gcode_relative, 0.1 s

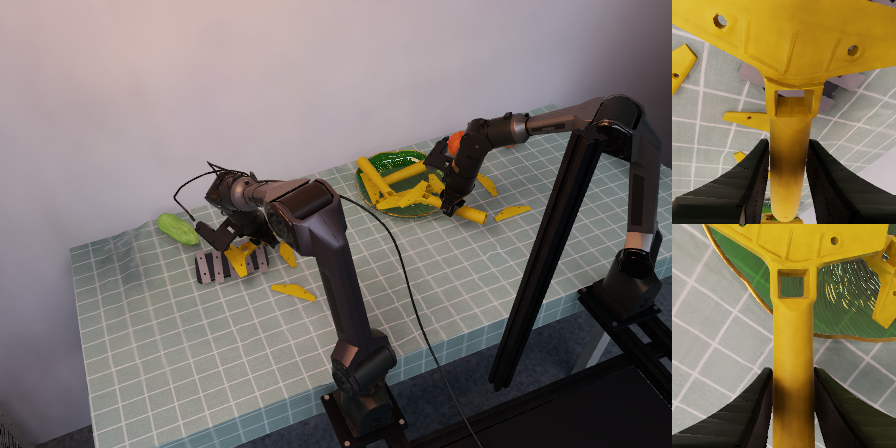R 328 -91 74, 15 2 -99, 56 -82 7, 26. L 413 330 82, 24 -33 -91, 93 33 13, 24. Camera -459 557 1016, 64 -29 -71, -42 -91 0

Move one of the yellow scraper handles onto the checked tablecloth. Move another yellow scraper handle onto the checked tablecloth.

T1 G91 G1 X-3.3 Y0.9 Z-1.0 A0.0 B0.1 C1.4 S21.1
T2 G91 G1 X-8.5 Y6.2 Z-0.9 A0.0 B0.0 C0.0 S19.7
